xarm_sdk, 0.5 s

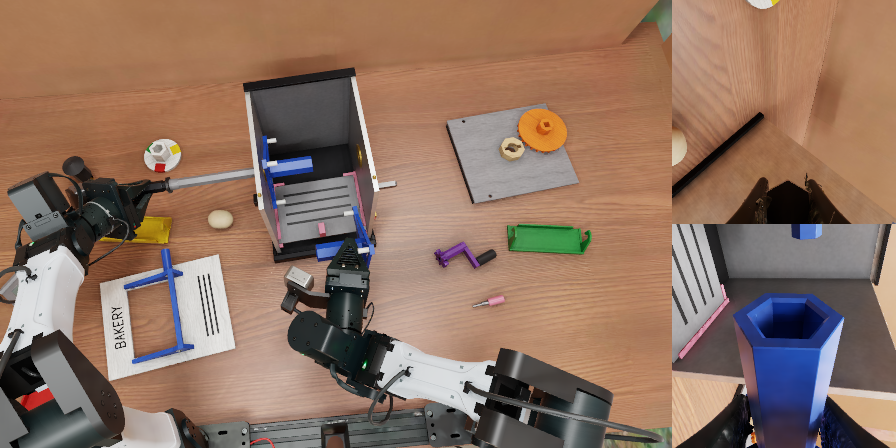R 285 -44 166, 97 -17 -18, 17 -6 98, 29. L 432 300 158, 69 -44 -57, 65 6 75, 18. Camera 54 -9 947, 34 -2 -94, -9 -100 -1
right.set_servo_cartesian([285.2, -44.4, 166.3, 100.5, -1.8, 79.7])
right.set_gripper_position(264)
left.set_servo_cartesian([432.3, 300.4, 157.8, 126.9, 19.4, 71.4])
left.set_gripper_position(168)

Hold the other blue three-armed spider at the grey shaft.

right.set_servo_cartesian([327.1, -48.1, 160.5, 101.3, 2.7, 80.1])
right.set_gripper_position(0)
left.set_servo_cartesian([432.2, 300.3, 157.5, 126.9, 19.4, 71.4])
left.set_gripper_position(104)
